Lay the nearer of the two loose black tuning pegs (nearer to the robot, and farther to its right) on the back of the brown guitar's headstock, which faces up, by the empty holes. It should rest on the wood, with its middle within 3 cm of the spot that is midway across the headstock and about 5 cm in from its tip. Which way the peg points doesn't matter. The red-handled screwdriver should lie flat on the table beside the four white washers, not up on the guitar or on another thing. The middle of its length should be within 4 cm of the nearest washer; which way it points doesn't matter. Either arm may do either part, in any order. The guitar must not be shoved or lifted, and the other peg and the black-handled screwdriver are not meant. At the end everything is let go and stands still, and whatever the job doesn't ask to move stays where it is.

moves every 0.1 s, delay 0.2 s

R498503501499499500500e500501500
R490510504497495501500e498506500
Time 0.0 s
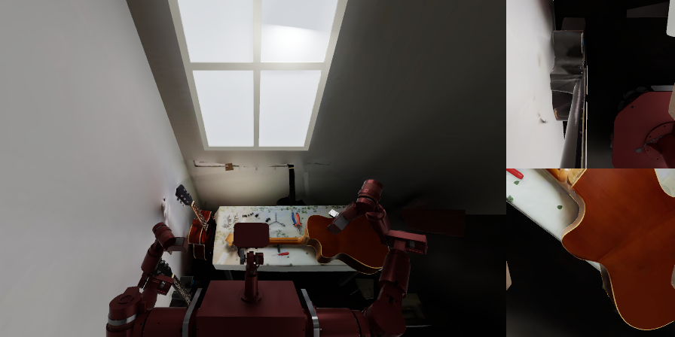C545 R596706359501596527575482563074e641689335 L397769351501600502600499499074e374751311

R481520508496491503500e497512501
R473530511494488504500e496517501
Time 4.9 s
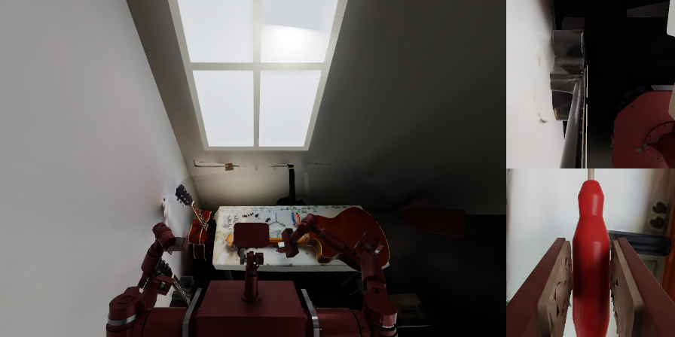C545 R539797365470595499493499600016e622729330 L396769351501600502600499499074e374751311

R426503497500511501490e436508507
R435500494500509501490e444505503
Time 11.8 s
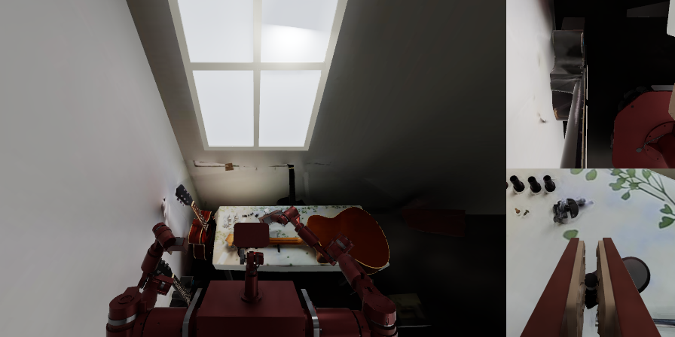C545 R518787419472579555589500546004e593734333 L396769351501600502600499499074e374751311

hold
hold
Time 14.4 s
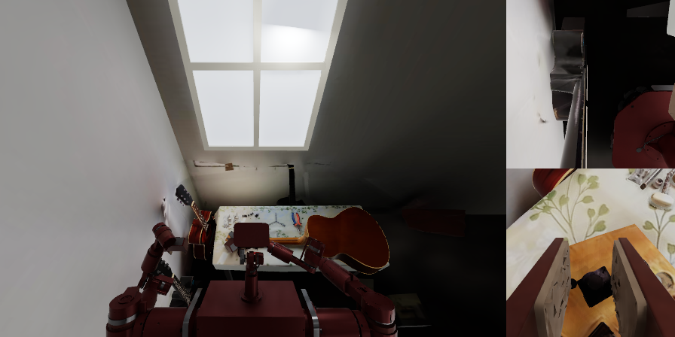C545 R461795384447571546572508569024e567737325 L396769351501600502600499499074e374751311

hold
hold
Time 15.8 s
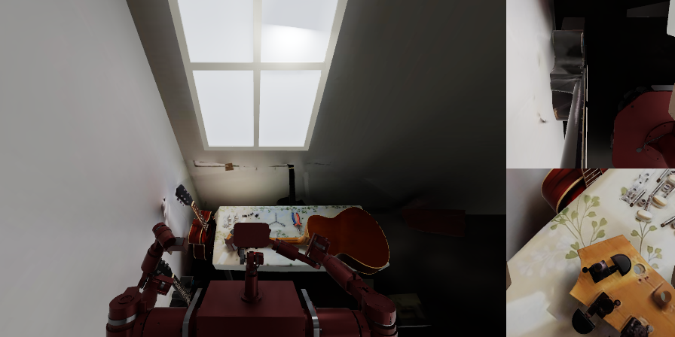C545 R465780380447571546572508569074e573735329 L396769351501600502600499499074e374751311

hold
hold
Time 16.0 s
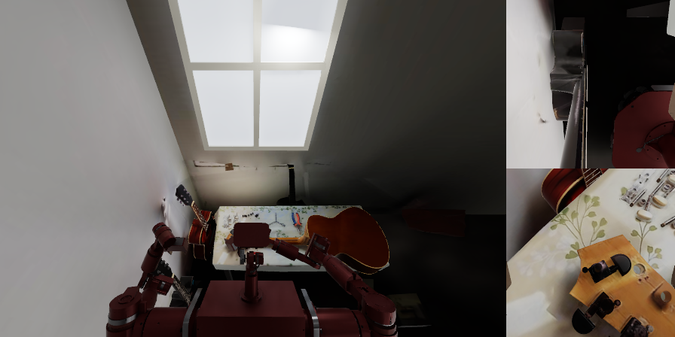C545 R465780380447571546572508569074e573735329 L396769351501600502600499499074e374751311

hold
hold
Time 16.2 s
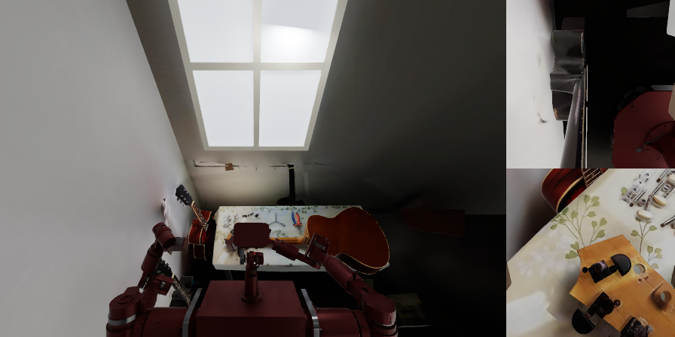C545 R465780380447571546572508569074e573735329 L396769351501600502600499499074e374751311

hold
hold
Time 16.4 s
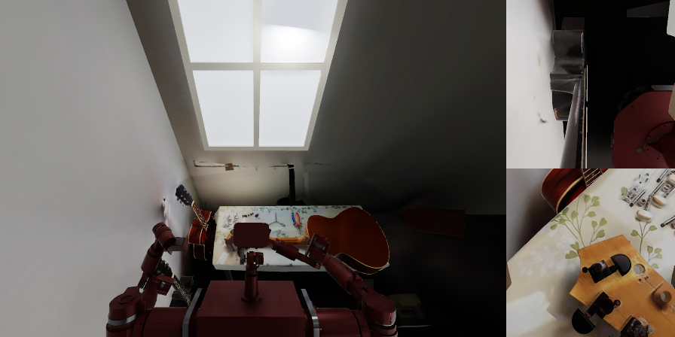C545 R465780380447571546572508569074e573735329 L396769351501600502600499499074e374751311

hold
hold
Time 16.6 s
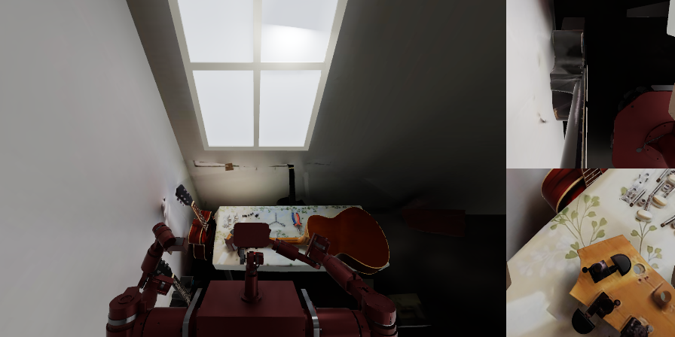C545 R465780380447571546572508569074e573735329 L396769351501600502600499499074e374751311

done
